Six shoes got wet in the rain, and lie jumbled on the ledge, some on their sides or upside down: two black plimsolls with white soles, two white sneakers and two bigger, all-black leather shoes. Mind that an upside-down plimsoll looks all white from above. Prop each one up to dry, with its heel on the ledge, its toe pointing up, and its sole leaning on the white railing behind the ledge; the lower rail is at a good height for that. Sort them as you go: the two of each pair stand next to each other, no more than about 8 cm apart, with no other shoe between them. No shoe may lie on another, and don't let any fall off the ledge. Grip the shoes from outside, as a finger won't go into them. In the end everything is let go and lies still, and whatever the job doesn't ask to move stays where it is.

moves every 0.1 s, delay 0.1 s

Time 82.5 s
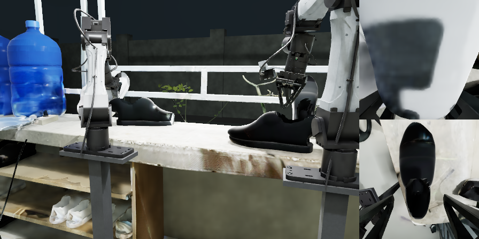C510 R581524457485598509550500587098 L416531578504583556598509480068

R495529499 L501500500500501500532
R494539500 L501498501500501500525
R492541502 L505489502502502498500
R491538503 L505479495503502498500
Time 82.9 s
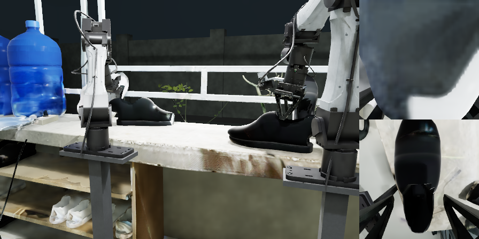C510 R580534456485598508550500587098 L415534578501585553598510481098

R492535502 L503469489503502498500
R494524502 L503454479503502499500
R495515501 L503439472505502499500
R497505502 L501428473508502499500
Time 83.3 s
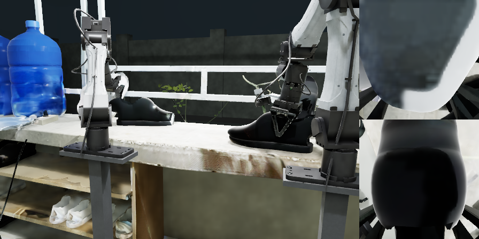C510 R578545456485599507550502587098 L416533573502587549598509480098

R497501503 L498424474509502499500
R498500503 L498436478508501499500
R498500503 L500447484508502499500
R498500503 L501457493509502498500
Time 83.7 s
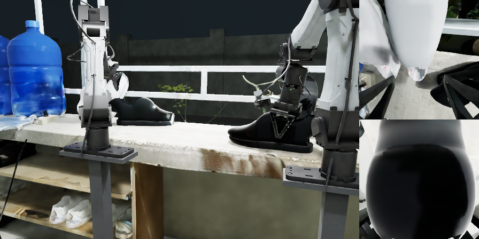C510 R578546456485599507550502586098 L415519564502588548598509480098

R498500503 L501462498509502498500
R498500502 L501465500509501498500
R499500501 L502465501509501499500
L502465501509501499500
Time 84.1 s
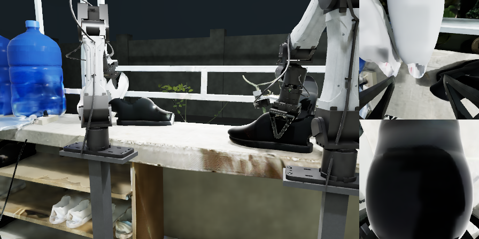C510 R578546457485599508550501587098 L415518563502588548597509480098

L502465501510501499500
L501468502509501499500
L501477502506501499500
L500490503503501499500
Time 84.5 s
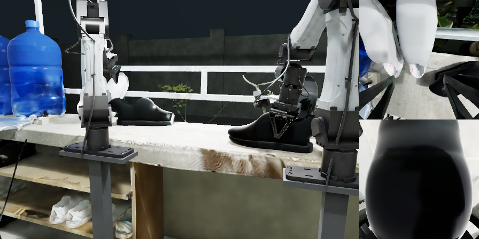C510 R578546457485599508550501587098 L415510563503584554597510480098

hold
L500505500
L500505500
L500505500
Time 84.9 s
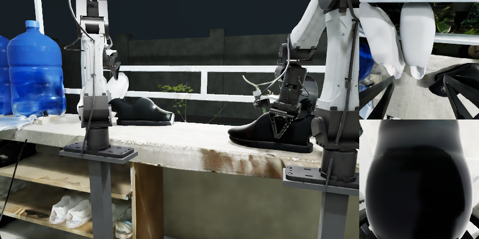C510 R578546457485599508550501587098 L415508563504583556597509479098

L500505500
L500505500
L500505499
L500505500
L500505500
L500504500
R500500500500500500460 L500504499
R500500500500500500460 L500504500
R499500500500500500460 L500504500
R499500500500501500460 L500504500
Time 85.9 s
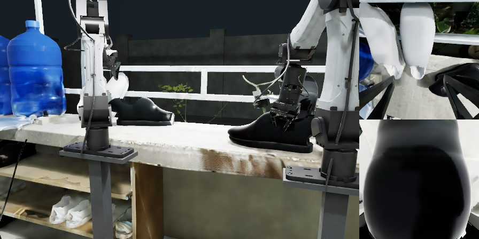C510 R578546457485599508550500587073 L415508563504583556597510479098

R500500500500501500460 L500504500
R500500500500501501460 L500504500
R499494500 L500504500
R499487500 L500504500
R499471501 L500503499
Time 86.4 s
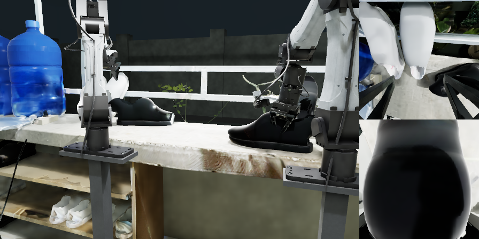C510 R578546457485599508550500587073 L415508563504583556597509479098

R500455502 L500502499
R500441510505499500490
R500432520511499500490
R499446521512499501490
